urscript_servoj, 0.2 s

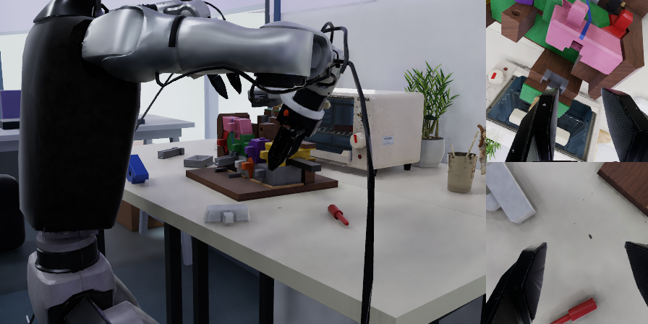R joints -79 -63 69 7 22 -5 78, 268 -107 87, -18 40 -90, 83 55 8, 60. L joints -98 73 -72 19 7 -48 -66, 349 162 185, 42 -17 -89, -29 90 -31, 33. Camera -232 -733 236, 55 81 -19, 83 -56 0
servoj([-1.3767, -1.1055, 1.2073, 0.1178, 0.3801, -0.0953, 1.3648]) # right
rq_move(67) # right
servoj([-1.7040, 1.2807, -1.2633, 0.3298, 0.1267, -0.8352, -1.1437]) # left
rq_move(152) # left

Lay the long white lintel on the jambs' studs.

servoj([-1.3868, -1.1721, 1.2979, 0.0188, 0.3962, -0.1874, 1.3380]) # right
rq_move(66) # right
servoj([-1.6535, 1.3615, -1.2570, 0.4563, 0.1482, -0.9932, -1.0573]) # left
rq_move(151) # left
